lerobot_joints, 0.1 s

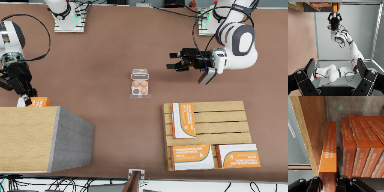R joints 5 4 -3 -128 140 128 -62, 704 -399 402, 85 52 2, 2 1 -100, 25. L joints 4 6 -20 -127 -103 105 45, 513 128 407, 7 -100 1, 0 1 100, 87. Camera 876 35 1040, -32 0 -95, -2 100 0
{"right_j1.pos": 4.8, "right_j2.pos": 3.9, "right_j3.pos": -3.4, "right_j4.pos": -128.1, "right_j5.pos": 140.3, "right_j6.pos": 128.1, "right_j7.pos": -62.0, "right_grip.pos": 28, "left_j1.pos": 4.5, "left_j2.pos": 6.2, "left_j3.pos": -20.3, "left_j4.pos": -127.5, "left_j5.pos": -103.0, "left_j6.pos": 105.3, "left_j7.pos": 44.5, "left_grip.pos": 99}

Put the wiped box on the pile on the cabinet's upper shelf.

{"right_j1.pos": 5.0, "right_j2.pos": 4.7, "right_j3.pos": -3.5, "right_j4.pos": -127.5, "right_j5.pos": 140.5, "right_j6.pos": 128.4, "right_j7.pos": -62.1, "right_grip.pos": 0, "left_j1.pos": 4.5, "left_j2.pos": 6.2, "left_j3.pos": -20.3, "left_j4.pos": -127.5, "left_j5.pos": -103.0, "left_j6.pos": 105.3, "left_j7.pos": 44.5, "left_grip.pos": 100}
